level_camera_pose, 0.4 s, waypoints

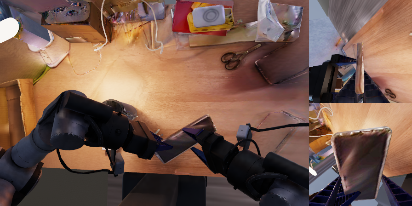R -17 684 -58, -66 65 38, 26 67 -70, 78. L -75 671 -77, 65 69 -32, -50 71 50, 10. Camera 849, -17 98 7, 99 17 0
R496671236434565538526567430078 L481668231565569468450571550010

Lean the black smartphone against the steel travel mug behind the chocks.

R496671236434565538526567430103 L481668231565569468450571550000
